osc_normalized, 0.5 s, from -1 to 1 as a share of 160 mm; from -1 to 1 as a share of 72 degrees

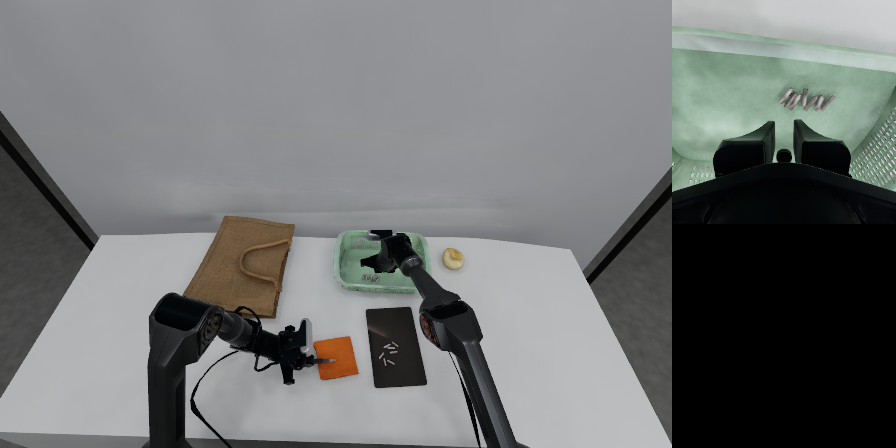R 571 -111 57, 33 11 -94, -10 99 8, 15. L 280 92 41, 8 -61 -79, 99 10 2, 13. Camera -89 -12 989, 67 4 -74, 4 -100 -2

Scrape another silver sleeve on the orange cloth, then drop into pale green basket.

[-0.317, -0.016, 0.317, -0.068, 0.045, 0.148, 0.69, 0.000, 0.000, 0.000, 0.000, 0.000, 0.000, 1.00]
